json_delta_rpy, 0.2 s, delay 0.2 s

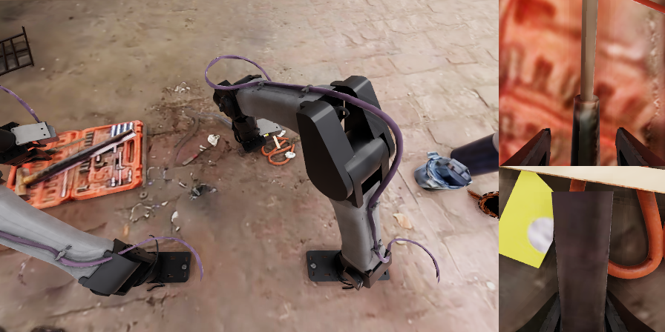R 355 -18 14, 7 -16 -98, -91 -42 1, 27. L 321 634 50, 19 3 -98, -84 -52 -18, 44. Camera 60 -1 554, 38 0 -92, -1 -100 0

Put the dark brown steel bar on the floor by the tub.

{"right": {"position": {"x": 0.5, "y": -6.9, "z": 21.6}, "rotation": {"roll": -0.2, "pitch": -0.3, "yaw": 0.6}, "grip": 0.00}, "left": {"position": {"x": -4.0, "y": -9.2, "z": 25.3}, "rotation": {"roll": 0.1, "pitch": -0.1, "yaw": 0.0}, "grip": 0.50}}
